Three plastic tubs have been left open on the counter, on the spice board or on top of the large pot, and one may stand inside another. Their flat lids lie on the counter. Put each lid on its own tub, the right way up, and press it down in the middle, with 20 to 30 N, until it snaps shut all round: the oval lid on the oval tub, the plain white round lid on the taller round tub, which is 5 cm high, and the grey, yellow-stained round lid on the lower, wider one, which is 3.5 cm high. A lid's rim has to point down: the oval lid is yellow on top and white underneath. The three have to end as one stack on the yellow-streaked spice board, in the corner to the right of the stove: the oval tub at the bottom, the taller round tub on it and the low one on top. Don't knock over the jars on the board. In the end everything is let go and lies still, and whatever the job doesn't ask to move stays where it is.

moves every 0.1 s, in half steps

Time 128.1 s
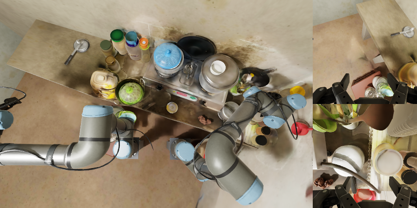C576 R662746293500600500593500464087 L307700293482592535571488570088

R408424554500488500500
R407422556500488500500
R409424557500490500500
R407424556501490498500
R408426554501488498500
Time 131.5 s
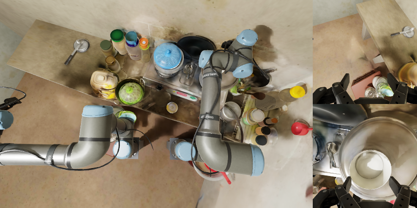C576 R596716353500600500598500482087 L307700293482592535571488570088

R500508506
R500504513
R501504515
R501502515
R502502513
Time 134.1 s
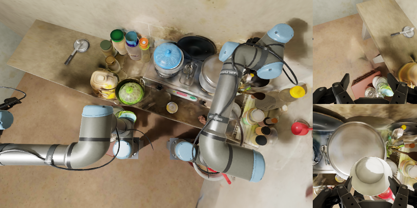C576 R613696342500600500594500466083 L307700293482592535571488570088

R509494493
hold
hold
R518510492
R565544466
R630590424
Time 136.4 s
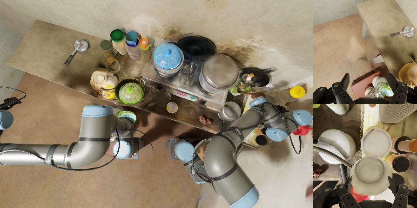C576 R672752277500600500594500465083 L307700293482592535571488570088

R587538612
R543524558
R511508517
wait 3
R499502502
R500504500
R500506500
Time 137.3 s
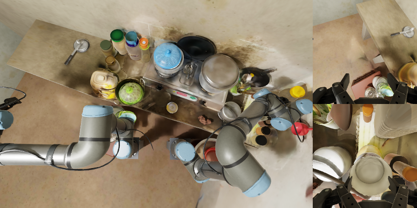C576 R680755288500600500594500465083 L307700293482592535571488570088

R498508499
R498508499
R500508500
R500508500
R500506500
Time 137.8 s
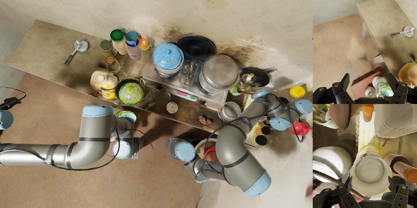C576 R680757288500600500594500465083 L307700293482592535571488570088

R498506499
R498506499
R498506499
R500506500
R500506500
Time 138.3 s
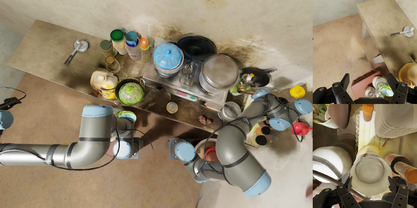C576 R680758288500600500594500465083 L307700293482592535571488570088

R500508500
R498506499
R498506499
R498506499
R500500500
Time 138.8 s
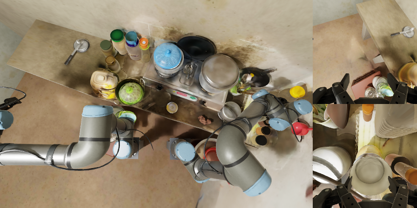C576 R680758288500600500594500465083 L307700293482592535571488570088

hold
hold
hold
hold
R500498500500500500514
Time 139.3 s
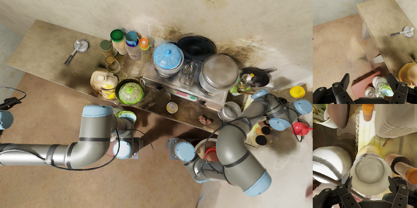C576 R680758288500600500594500465083 L307700293482592535571488570088

R500498500500500500505
R499498497500500500505
hold
R497496490
R495494485
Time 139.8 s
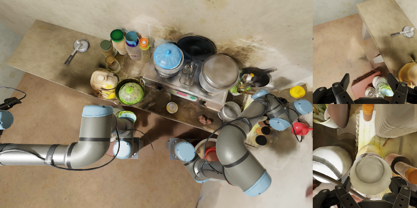C576 R680758287500600500594500465087 L307700293482592535571488570088

R495482485
R496474492
R491454495500484500500
R485440495501466498500
R472442494501456498500
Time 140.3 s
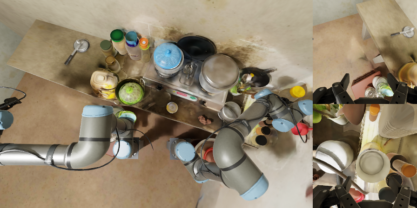C576 R678749286500600500597500477087 L307700293482592535571488570088

R466456494501456498500
R476478496500474500500
R491490497500488500500
hold
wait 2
R485498505
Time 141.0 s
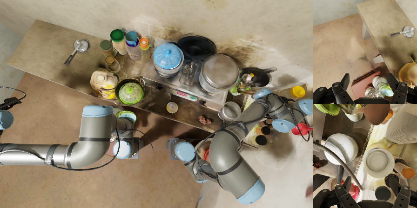C576 R674745285500600500600500493087 L307700293482592535571488570088

R449496522
R393496542500502500500
R342498554500504500500
R305506551500506500500
R285518535
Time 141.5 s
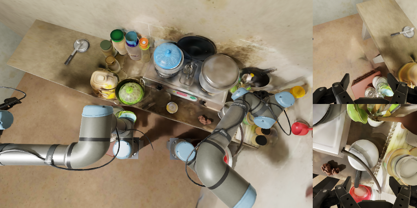C576 R643746295500600500600500490087 L307700293482592535571488570088

R281532512500506500500
R289546490
R309558469500506500500
R339566457500506500500
R375564453
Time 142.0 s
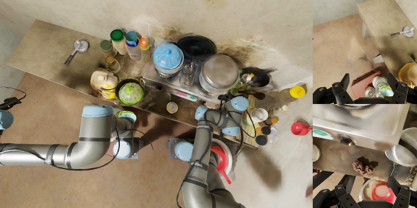C576 R599758290500600500599500486087 L307700293482592535571488570088

R412556460
R448536475
R478516490
R494504498
hold
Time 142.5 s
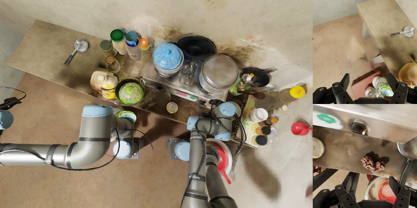C576 R590764286500600500599500485087 L307700293482592535571488570088

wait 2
R494506504
R479518522500494500500
R453534547500486500500
R425550566500478500500
R399562574500472500500
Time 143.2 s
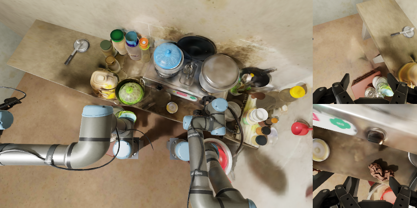C576 R583769293500600500600500493087 L307700293482592535571488570088

R377570568500468500500
R363576557500466500500
R355576541500466500500
R358572523500466500500
R370564506500468500500
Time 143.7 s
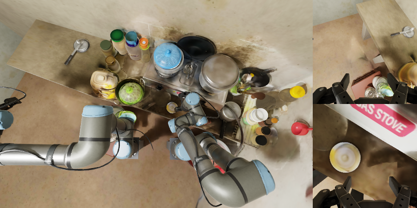C576 R549787305500600500598500522087 L307700293482592535571488570088

R389554494500472500500
R417542489500480500500
R448526490500488500500
R479512494
R494502498
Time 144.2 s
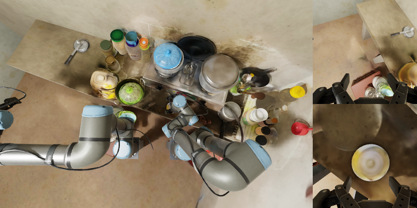C576 R535794304500600500594500533087 L307700293482592535571488570088

hold
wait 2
R499506502
R501512503
R501516503
R504516501
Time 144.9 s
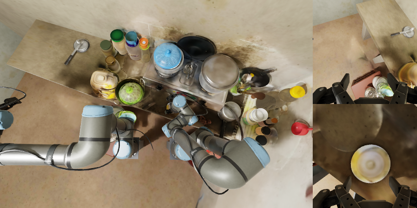C576 R535796304500600500594500533087 L307700293482592535571488570088

R502514501
R503512499
R500510500
R500510500
R499508502
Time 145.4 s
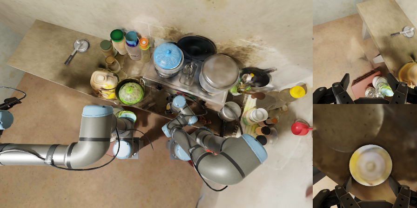C576 R535798304500600500594500533087 L307700293482592535571488570088

R499506504
R497504508
R496504511
R496502511
R497500509
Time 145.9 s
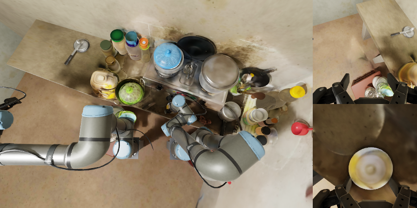C576 R535799306500600500594500533087 L307700293482592535571488570088

R500500506
R501500503
R500500500500500500492
R500500500500500500492
R501500498500500500493
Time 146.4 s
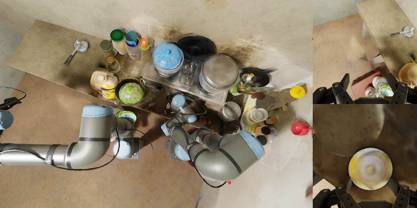C576 R535799306500600500594500533086 L307700293482592535571488570088

R501500498498500499494
R501500498498500499494
R500500500500500500494
hold
hold
hold
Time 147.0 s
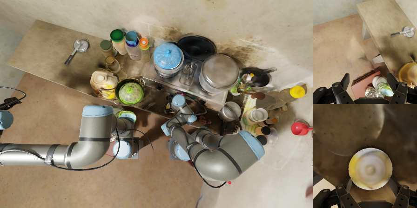C576 R535799306500600500594500533086 L307700293482592535571488570088

hold
R503486499
R503470499
R526450492500508500490
R548444485500516500490
R575434476500524500490
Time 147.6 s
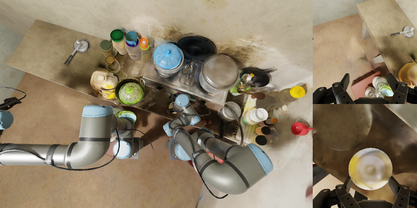C576 R539792304500600500596500529086 L307700293482592535571488570088

R583430470500524500490
R590426469500526500490
R591428467502526501490
R592428469502526501490
R593428468502526501490
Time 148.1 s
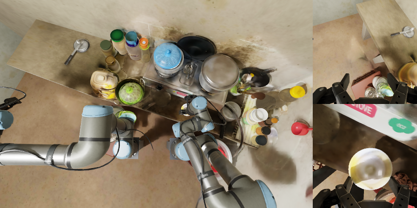C576 R561774296500600500600500507086 L307700293482592535571488570088

R593430468500526500490
R593430466500526500490
R594430468500524500490
R594430468501524498490
R595432466501526498490
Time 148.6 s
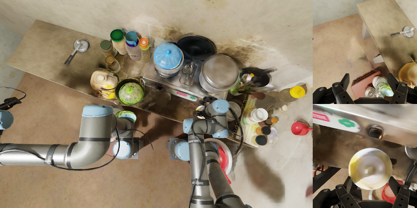C576 R580760289500600500599500489086 L307700293482592535571488570088

R595434466500526500490
R595432466500526500490
R595432466500526500490
R579444471500522500490
R564456476500518500490
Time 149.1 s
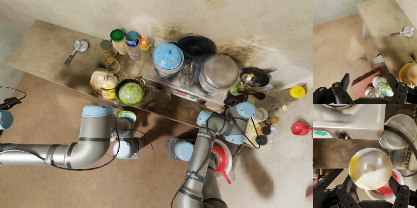C576 R603744281500600500595500468086 L307700293482592535571488570088

R532476488500508500490
R515490495
hold
hold
hold
R514498503
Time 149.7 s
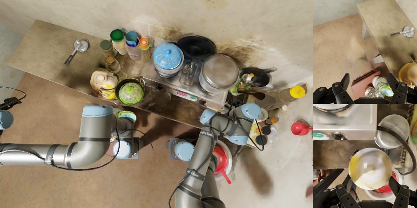C576 R606742280500600500594500465085 L307700293482592535571488570088

R552492508
R606486513
R659490507
R696502488
R714518462
